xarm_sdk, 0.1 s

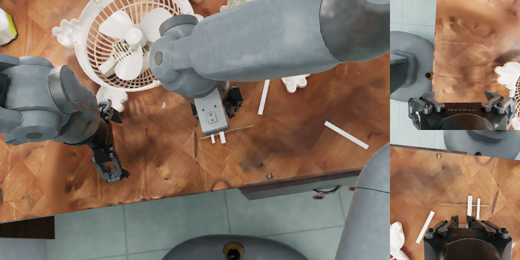R 393 -48 36, 0 0 -100, -29 96 0, 17. L 311 126 121, 0 0 -100, 97 25 0, 101. Camera 152 -196 868, 25 24 -94, 5 -97 -23
right.set_servo_cartesian([393.3, -48.3, 36.2, 179.9, 0.2, -163.1])
right.set_gripper_position(138)
left.set_servo_cartesian([310.8, 125.5, 121.3, -180.0, 0.0, 104.7])
left.set_gripper_position(846)

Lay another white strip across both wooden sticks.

right.set_servo_cartesian([389.1, -82.1, 45.5, 179.7, -0.2, -158.6])
right.set_gripper_position(141)
left.set_servo_cartesian([310.6, 125.6, 121.2, -180.0, 0.1, 104.6])
left.set_gripper_position(850)
